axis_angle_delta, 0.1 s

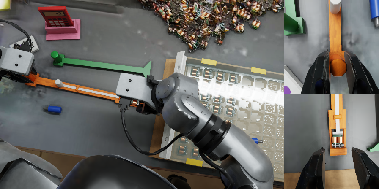R 228 88 42, -10 40 -91, 97 25 0, 35. L 157 351 33, 11 -47 -88, -97 -25 2, 18. Camera 100 17 724, 20 11 -97, 47 -88 0

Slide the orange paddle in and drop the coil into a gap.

right position: 0.0 0.1 0.2; rotation: 0.68 0.72 0.14 0.3; gripper: 3.6
left position: -0.1 0.3 0.1; rotation: 0.66 -0.05 0.75 0.8; gripper: 0.0
